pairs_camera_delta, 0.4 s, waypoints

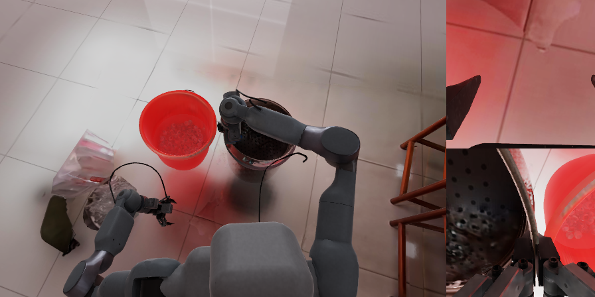R 16 -72 1183, -7 19 98, -99 11 -9, 3. L -243 332 1345, 53 37 76, -6 91 -40, 101. Camera 1464, 0 -41 -91

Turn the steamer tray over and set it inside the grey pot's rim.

R: position x=+10 y=-10 z=+6 rotation rx=+0.9 ry=+1.3 rz=+0.5 grip=-3
